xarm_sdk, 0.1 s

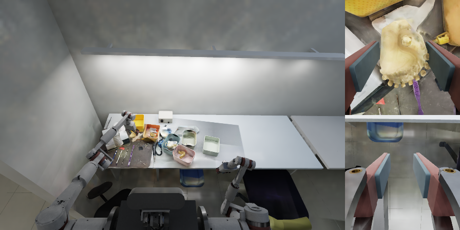R 398 -406 131, 24 1 -97, 2 -100 -1, 29. L 769 268 76, 18 -5 -98, -27 -96 0, 55. Camera -105 -30 1217, 70 -3 -72, -1 -100 3
right.set_servo_cartesian([397.7, -405.9, 131.0, -179.4, -13.9, 0.8])
right.set_gripper_position(311)
left.set_servo_cartesian([769.1, 268.5, 75.6, -179.8, -10.7, -15.9])
left.set_gripper_position(594)

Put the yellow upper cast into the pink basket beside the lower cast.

right.set_servo_cartesian([397.8, -405.7, 131.2, -179.4, -13.9, 0.9])
right.set_gripper_position(324)
left.set_servo_cartesian([768.7, 267.4, 83.4, -180.0, -11.3, -16.1])
left.set_gripper_position(453)
